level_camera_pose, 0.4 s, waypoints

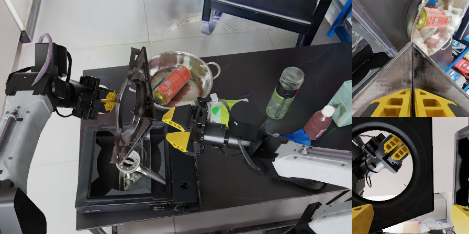R -15 585 361, -97 8 22, 8 100 -3, 75. L -167 589 447, 54 72 44, 22 -62 75, 2. Camera 826, 0 83 56, 100 0 0
R496646340403508522508600497075 L458647362554572544522438575002

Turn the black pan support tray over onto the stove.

R493653342405508529505599489076 L466648360575553540503438578000
